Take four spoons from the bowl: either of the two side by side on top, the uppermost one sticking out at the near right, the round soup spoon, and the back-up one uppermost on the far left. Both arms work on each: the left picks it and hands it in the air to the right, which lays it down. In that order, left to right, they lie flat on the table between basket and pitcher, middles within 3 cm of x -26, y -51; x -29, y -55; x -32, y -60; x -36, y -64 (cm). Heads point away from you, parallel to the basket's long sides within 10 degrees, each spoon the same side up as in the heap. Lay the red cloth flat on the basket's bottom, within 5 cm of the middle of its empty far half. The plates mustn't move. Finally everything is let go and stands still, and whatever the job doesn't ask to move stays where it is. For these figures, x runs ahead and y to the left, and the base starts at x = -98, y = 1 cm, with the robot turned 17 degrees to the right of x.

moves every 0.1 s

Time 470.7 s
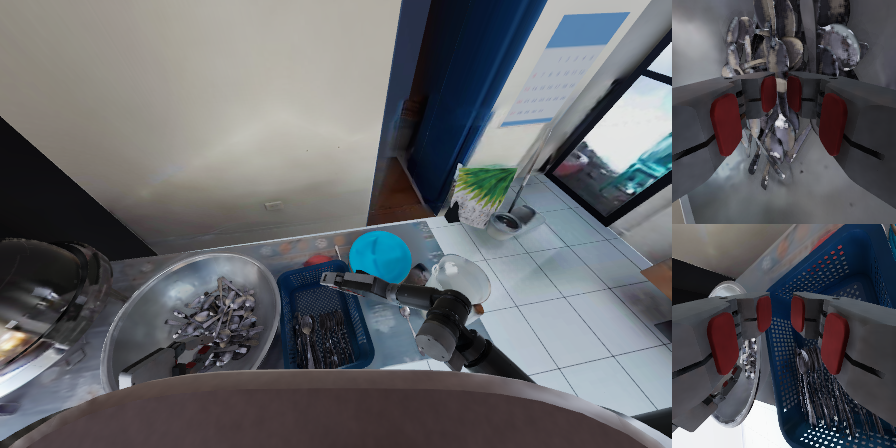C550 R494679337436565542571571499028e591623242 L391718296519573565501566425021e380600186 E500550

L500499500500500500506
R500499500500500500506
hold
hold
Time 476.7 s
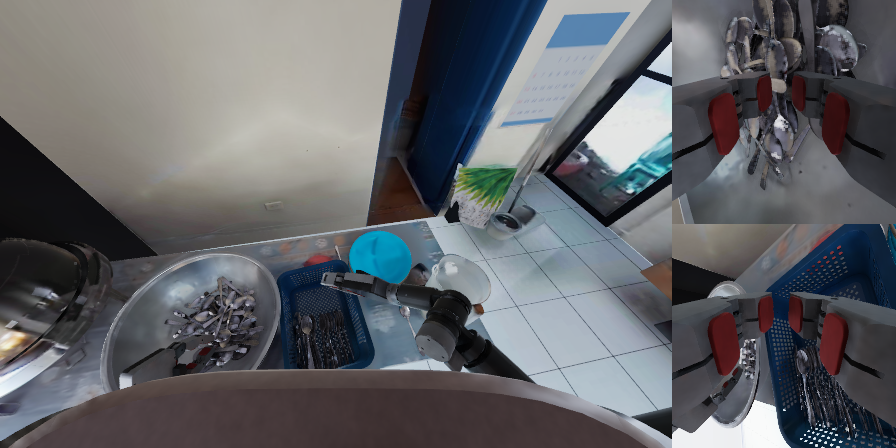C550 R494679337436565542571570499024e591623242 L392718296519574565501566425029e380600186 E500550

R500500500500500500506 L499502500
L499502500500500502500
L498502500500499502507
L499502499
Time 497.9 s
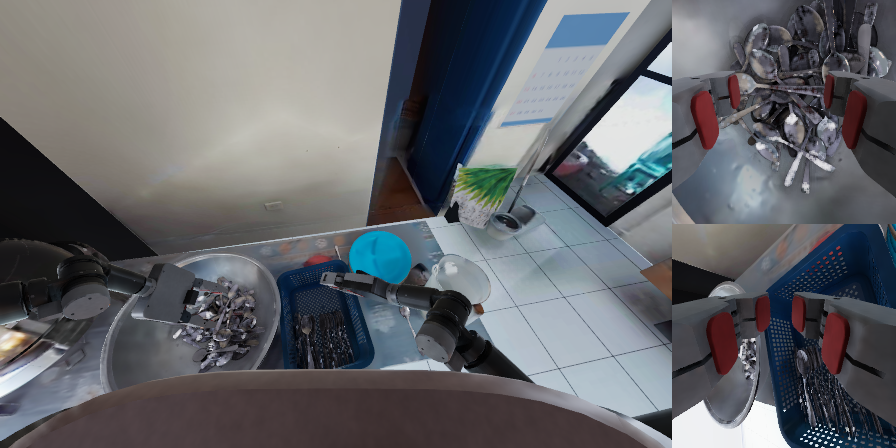C550 R495679337436565542571570499030e590623242 L394703322522596515493517402100e344577260 E500550

hold
hold
hold
hold
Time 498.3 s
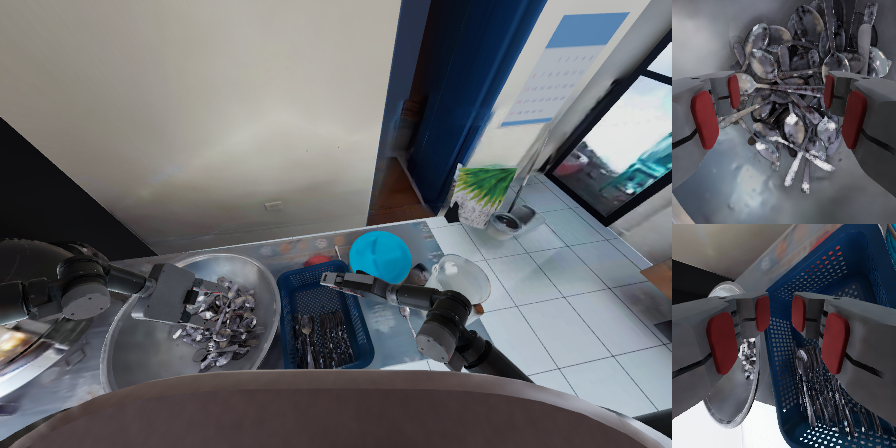C550 R495679337437565542571570499029e590623242 L394703322522596515493517402100e344577260 E500550

hold
hold
R499500500500500500505
hold
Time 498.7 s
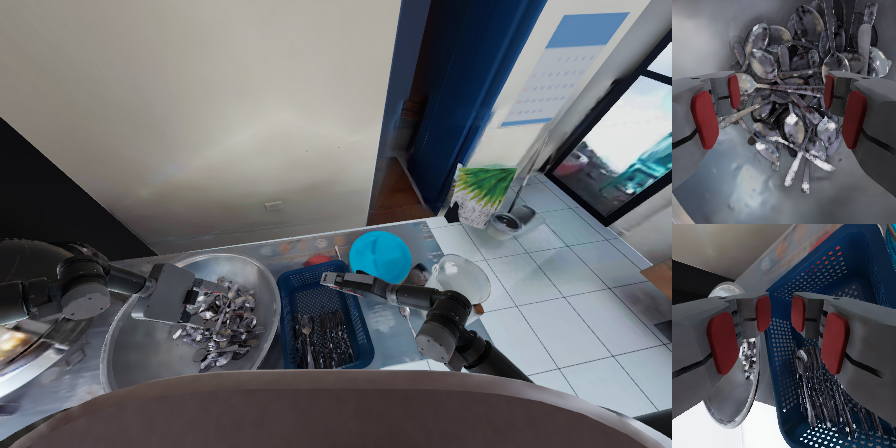C550 R495679337437565542571570499026e590623242 L394703322522596515493517402100e344577260 E500550

hold
hold
hold
hold
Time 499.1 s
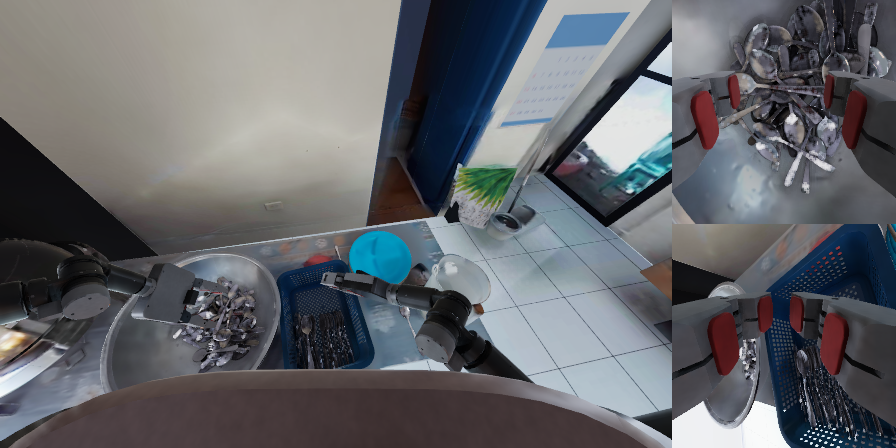C550 R495679337437565542571570499024e590623242 L394703322522596515493517402100e344577260 E500550

hold
R500499500500499500506
hold
hold
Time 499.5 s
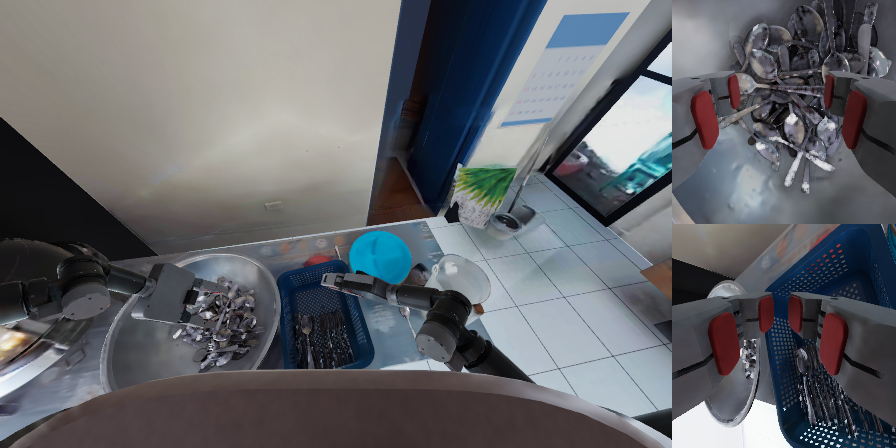C550 R494679336436565542571570499027e591623242 L394703322522596515493517402100e344577260 E500550

R499500500500500500505
hold
hold
hold
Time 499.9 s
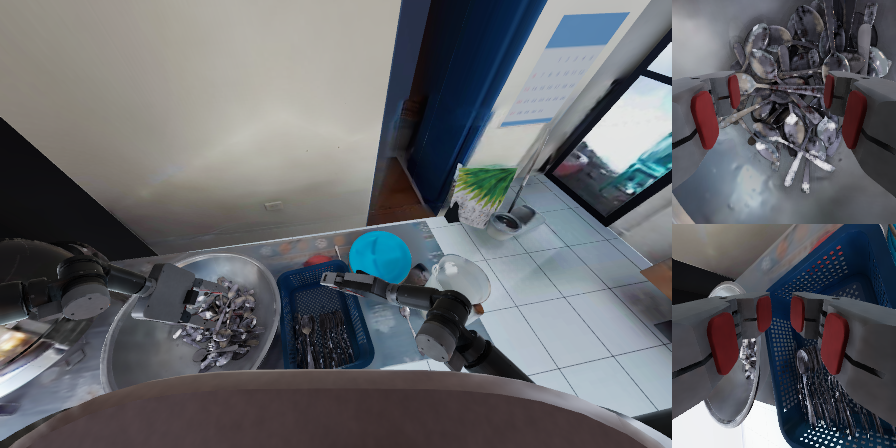C550 R494679337436565542571570499029e591623242 L394703322522596515493517402100e344577260 E500550

hold
hold
hold
R500499500500500500505
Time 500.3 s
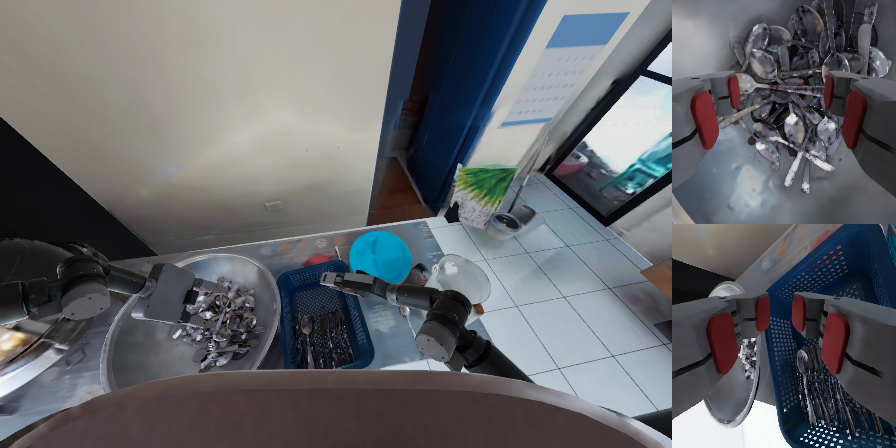C550 R494679337436565542571570499030e591623242 L394703322522596515493517402100e344577260 E500550

hold
hold
R499500500500500500506 L499501504498492500468
L500502507496484499468
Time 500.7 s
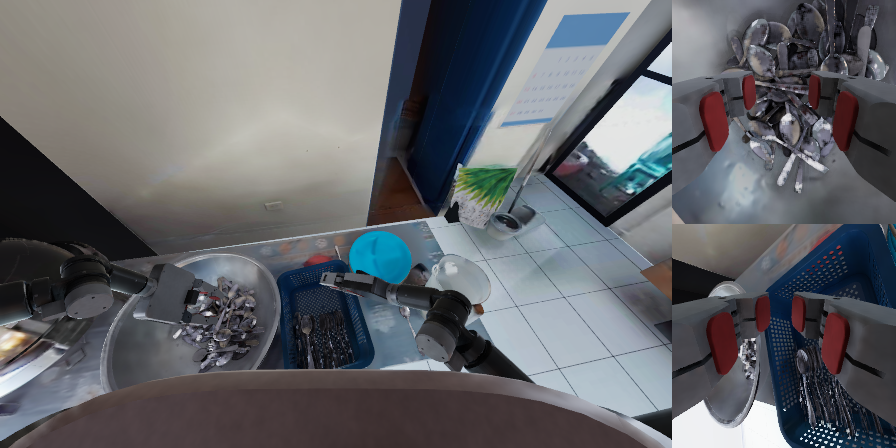C550 R494679337436565542571570499027e591623242 L394704322521597515501515401064e345578260 E500550

L502501510497482498500
L502501510497482498508e508518496
L501501509496482498500e509519497
L503501509497482497500
